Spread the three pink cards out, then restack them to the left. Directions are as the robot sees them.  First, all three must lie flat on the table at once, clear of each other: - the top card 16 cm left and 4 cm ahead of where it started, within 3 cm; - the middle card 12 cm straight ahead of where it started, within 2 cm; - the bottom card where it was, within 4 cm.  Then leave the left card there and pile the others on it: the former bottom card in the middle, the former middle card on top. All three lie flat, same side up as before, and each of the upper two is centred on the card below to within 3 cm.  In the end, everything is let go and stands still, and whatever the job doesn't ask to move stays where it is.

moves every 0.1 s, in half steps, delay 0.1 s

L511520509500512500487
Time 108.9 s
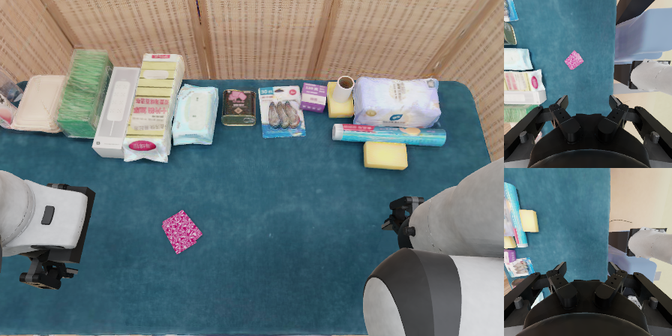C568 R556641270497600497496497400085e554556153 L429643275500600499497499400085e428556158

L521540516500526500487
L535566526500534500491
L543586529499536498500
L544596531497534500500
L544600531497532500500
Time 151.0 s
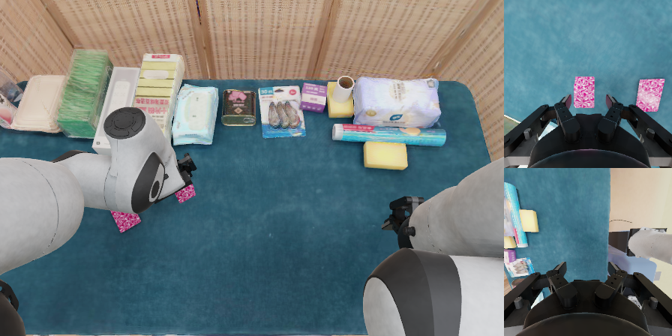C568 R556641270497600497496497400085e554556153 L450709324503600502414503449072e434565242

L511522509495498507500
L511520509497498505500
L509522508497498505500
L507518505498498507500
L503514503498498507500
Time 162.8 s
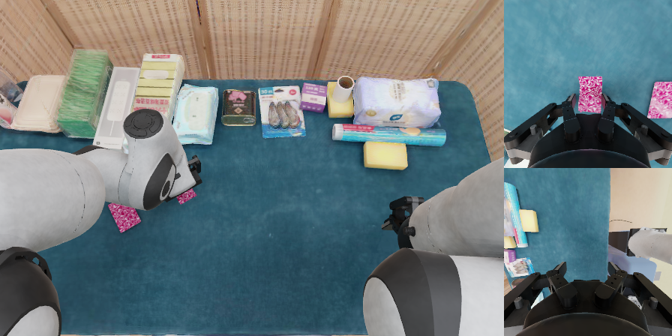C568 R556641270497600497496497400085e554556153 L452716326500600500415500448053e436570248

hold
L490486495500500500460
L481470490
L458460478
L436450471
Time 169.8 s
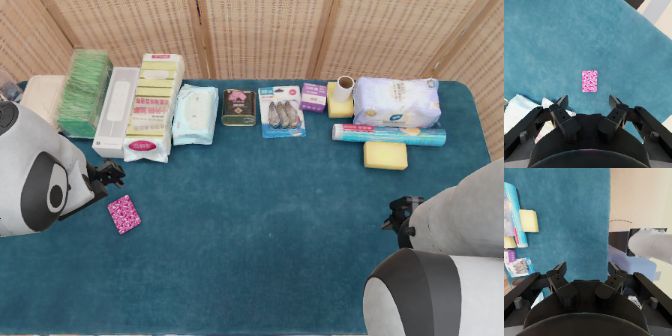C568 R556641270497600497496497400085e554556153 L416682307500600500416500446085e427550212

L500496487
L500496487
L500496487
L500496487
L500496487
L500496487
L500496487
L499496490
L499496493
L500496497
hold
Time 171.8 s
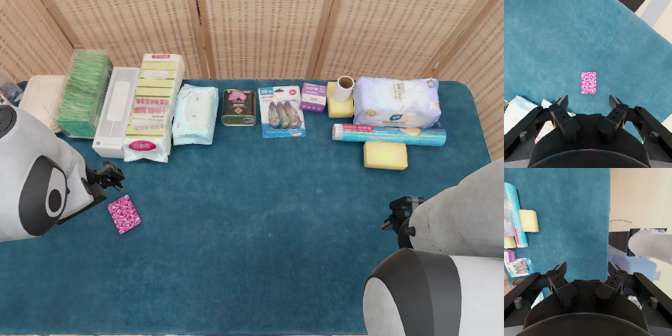C568 R556641270497600497496497400085e554556153 L416681305500600500416500446085e427550210

hold
hold
hold
hold
hold
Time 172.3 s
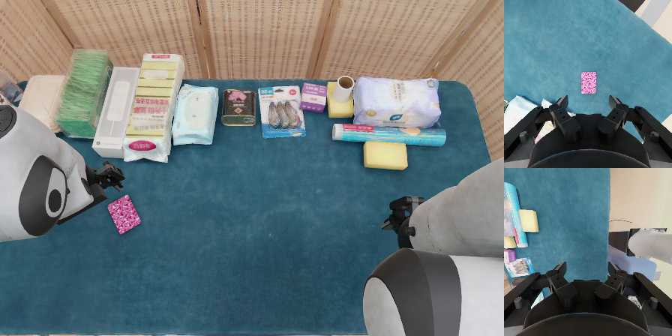C568 R556641270497600497496497400085e554556153 L416681305500600500416500446085e427550210

done
